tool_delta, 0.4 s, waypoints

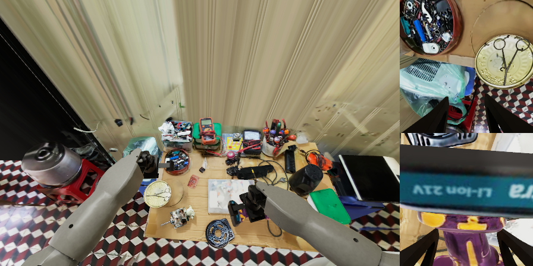R 210 859 223, 2 100 -4, -25 5 97, 71. L -228 776 382, 0 97 25, 2 25 -97, 43. Base. Camera 936, -1 79 62, 100 2 0

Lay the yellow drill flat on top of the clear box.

R538546495498498533459 L500500500500500501501 B500500500
